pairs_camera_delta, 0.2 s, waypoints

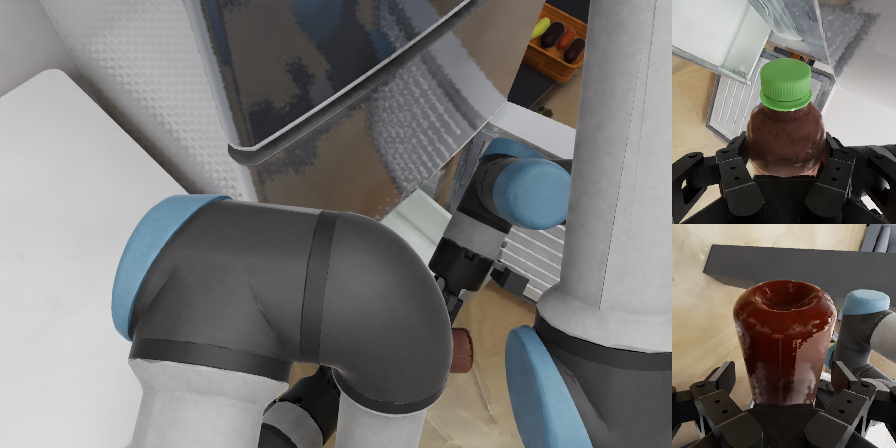R 110 171 786, -43 90 13, -9 10 -99, 85. L 39 174 790, 55 -42 73, -4 -88 -47, 60. Camera 757, 0 -46 -89

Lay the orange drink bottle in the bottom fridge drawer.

R: position x=-2 y=+4 z=+0 rotation rx=-0.3 ry=-0.3 rz=+0.1 grip=-40 | L: position x=+0 y=+0 z=+0 grip=-40
